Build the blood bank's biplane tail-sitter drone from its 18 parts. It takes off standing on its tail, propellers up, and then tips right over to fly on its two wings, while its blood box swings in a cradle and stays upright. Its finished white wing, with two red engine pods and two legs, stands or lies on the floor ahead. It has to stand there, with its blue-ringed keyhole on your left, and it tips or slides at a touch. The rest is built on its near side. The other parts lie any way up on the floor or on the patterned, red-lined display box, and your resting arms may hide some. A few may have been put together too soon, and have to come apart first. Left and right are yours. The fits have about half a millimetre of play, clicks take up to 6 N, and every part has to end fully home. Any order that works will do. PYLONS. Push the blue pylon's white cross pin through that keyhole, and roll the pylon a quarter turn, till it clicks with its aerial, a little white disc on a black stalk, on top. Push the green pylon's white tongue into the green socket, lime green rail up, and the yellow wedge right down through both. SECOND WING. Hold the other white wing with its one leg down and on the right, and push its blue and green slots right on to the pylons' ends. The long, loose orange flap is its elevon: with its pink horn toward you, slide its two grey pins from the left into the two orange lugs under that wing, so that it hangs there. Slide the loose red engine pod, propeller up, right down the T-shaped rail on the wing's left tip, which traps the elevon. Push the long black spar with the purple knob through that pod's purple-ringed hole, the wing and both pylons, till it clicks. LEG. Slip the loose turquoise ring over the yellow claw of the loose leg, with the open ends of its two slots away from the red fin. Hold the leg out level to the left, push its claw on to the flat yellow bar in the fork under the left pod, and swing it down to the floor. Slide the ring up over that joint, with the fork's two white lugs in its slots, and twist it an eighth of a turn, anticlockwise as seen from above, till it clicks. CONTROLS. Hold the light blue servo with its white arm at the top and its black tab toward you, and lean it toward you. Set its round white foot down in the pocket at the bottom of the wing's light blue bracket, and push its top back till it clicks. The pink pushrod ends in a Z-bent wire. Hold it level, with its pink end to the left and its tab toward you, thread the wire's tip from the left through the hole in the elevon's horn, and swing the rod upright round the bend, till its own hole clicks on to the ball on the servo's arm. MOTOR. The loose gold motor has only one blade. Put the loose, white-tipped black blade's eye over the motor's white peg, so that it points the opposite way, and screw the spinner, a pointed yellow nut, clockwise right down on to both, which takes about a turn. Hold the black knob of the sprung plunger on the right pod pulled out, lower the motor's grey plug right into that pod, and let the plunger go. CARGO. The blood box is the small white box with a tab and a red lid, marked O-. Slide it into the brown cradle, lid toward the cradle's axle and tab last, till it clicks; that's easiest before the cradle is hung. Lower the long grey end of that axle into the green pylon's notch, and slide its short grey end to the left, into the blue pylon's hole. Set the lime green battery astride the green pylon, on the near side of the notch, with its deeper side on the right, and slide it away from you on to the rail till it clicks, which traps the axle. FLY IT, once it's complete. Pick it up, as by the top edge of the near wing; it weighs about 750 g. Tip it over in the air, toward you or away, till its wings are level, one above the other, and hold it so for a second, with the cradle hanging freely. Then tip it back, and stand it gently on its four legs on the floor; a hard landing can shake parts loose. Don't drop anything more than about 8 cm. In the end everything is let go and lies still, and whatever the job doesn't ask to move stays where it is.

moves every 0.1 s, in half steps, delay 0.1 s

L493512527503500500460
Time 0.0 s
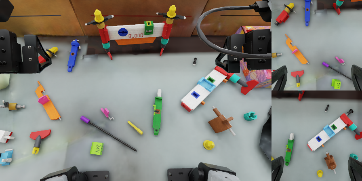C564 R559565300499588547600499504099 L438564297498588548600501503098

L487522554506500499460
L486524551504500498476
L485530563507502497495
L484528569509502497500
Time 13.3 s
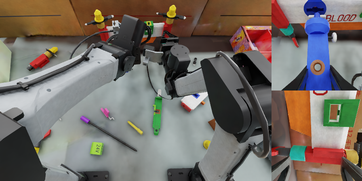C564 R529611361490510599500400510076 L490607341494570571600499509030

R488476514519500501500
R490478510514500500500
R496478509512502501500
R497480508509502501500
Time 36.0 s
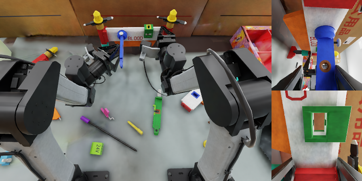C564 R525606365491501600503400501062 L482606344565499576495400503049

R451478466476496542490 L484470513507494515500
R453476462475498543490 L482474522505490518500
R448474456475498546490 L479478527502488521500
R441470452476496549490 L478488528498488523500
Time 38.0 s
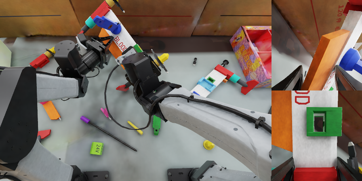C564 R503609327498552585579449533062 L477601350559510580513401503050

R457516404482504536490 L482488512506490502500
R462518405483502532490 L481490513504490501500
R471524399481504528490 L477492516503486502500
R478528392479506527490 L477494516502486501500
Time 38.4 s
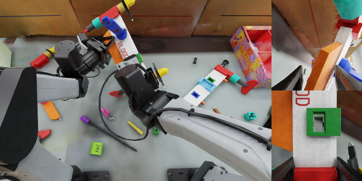C564 R502611318499556583590464526062 L478600349560509579513401501050

R486528398480506522490 L479496512502488501500
R501536391479508520490 L476496513500488500500
R514544383477512516490 L467498516498486499500
R525548383476512510490 L460496519500486497500
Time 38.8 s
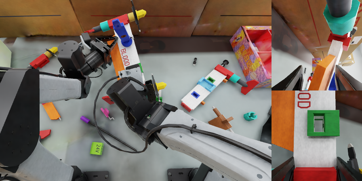C564 R499612308497558581597481517062 L481600348562509578515401500050

R542560383477516506490 L453494521500482497500
R562576383475518497490 L448494525500480497500
R577586386476522493490 L455492522501484498500
R578570423483522486490 L488496506
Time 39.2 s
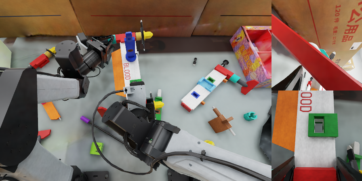C564 R498616293493563577599497511062 L476601350556510582513401503050

R581554440491526491490 L503490502506502502500
R592550442494528491490 L498484506510500502500
R601554439496528488490 L489484509511496505500
R606554442495528482490 L473484518511488505500
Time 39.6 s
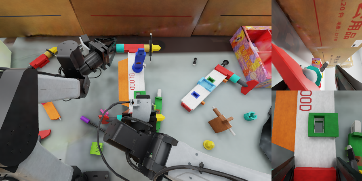C564 R500621287493564576600507503062 L480602348562512577511401506050

R608554446494526477490 L458482525513482506500
R607550455492524473490 L448478529516476509500
R613548460495522469490 L439476535519470508500
R617548462494522467490 L436474539520468509500
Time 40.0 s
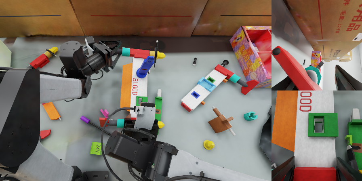C564 R501623283492563577599515498062 L484603346568513572510401509050

R622550461494522464490 L436472539520468509500
R617552462491518464490 L452472530519476508500
R622554461491520464490 L452472530519476508500
R623554459490522466490 L450472533519474508500
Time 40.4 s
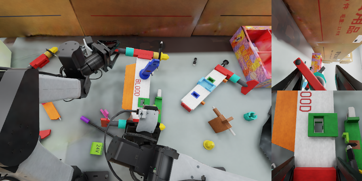C564 R503623281493561579598517495062 L483604346567514573511401509050

R621552463490522466490 L446470535520472509500
R619550466488522465490 L444470539521470508500
R618550468488520465490 L441470539521468508500
R618550468488520465490 L441470539520468509500
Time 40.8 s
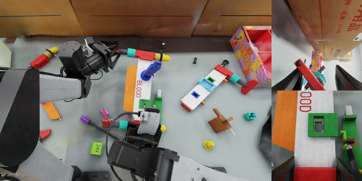C564 R503624280493560580598518495062 L484604345568514572511401509051

R618550468488520465490 L441470539520468509500
R618550468488520465490 L440470541521468508500
R615550468488520465490 L440470541521468508500
R615550468488520465490 L440470541520468509500
R617550469488520465490 L440470541520468509500
R617550469487520466490 L438470540520466509500
R615550468487520466490 L437470541520466509500
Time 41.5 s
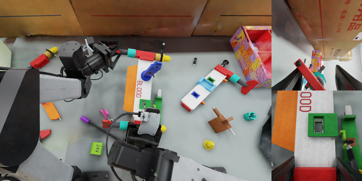C564 R504624280494560580598518495062 L484604345569514571510401509051

R615550468488520465490 L437470541520466509500
R615550468488520465490 L437470541520466509500
R614550470487520466490 L437470541520466509500
R614550470488520465490 L437470541520466509500
R614550470488520465490 L437470541520466509500
R614550470487520466490 L437470541520466509500
R500500500500500500490 L500500500500500500500
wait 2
R509504497
R512504496
R512504496
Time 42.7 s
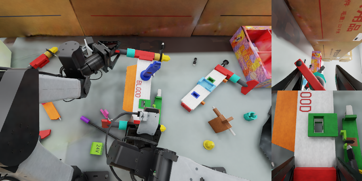C564 R503624280494560580598518495062 L483604345568514572510401509051

R512504496
R512504496
R512504496
R512504496
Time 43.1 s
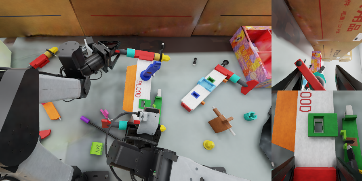C564 R503624280494560580598518495062 L483604345568514572510401509051

R509504497
R509504497
R509502497
R512504496
R509502497
R509502497
R509502497
R509502497 L503500500502500501515
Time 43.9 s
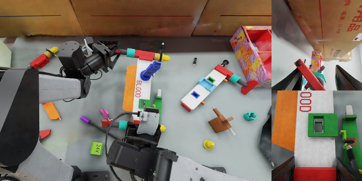C564 R503624280494560580598518495062 L483604345568514572510401509051

R509502497 L503500500502500501515
R509504497 L508502496498504499508
R508504499 L525514481492514497500
R507504500502500494490 L531516480491516496500
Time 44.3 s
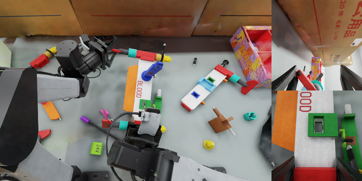C564 R503623280493560580598519493062 L480602348563511577512401505065

R507504500 L528516481491514496500
R507504500 L523516482490512498516
R507504500 L521516483490512498516
R504504501 L516516487491508499508
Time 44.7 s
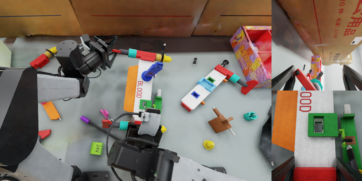C564 R504624280494560580598519494062 L481602347565511575511401505077

R504502501 L509514491491504499500
R504502501 L501510496494500498500
R504502501 L500508497
L498506499497498500517
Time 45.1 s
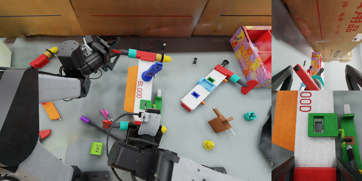C564 R504624280494560580598518494062 L483603346568513573511401507080

L498506499497498500517
L498504499498498499508
hold
hold
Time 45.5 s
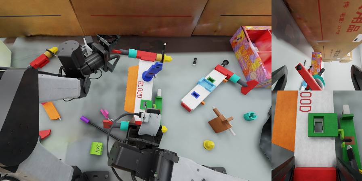C564 R504624280495560580598517494062 L483603346568514572511401509097

hold
hold
hold
hold
hold
